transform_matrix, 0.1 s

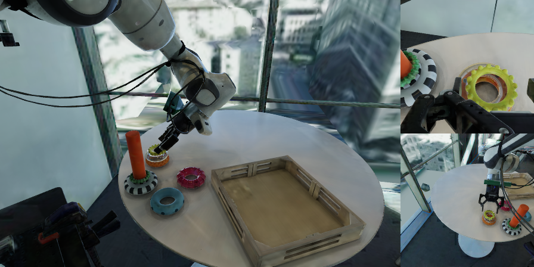R 523 221 67, -58 46 -67, 63 77 -1, 81. Camera 206 -425 495, 55 69 -48, 78 -63 -1
matrix: -0.518 0.633 -0.575 0.523 0.432 0.774 0.463 0.221 0.738 -0.009 -0.674 0.067; gripper: 0.081

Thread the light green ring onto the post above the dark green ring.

matrix: -0.515 0.637 -0.573 0.516 0.441 0.770 0.460 0.223 0.735 -0.016 -0.678 0.060; gripper: 0.080
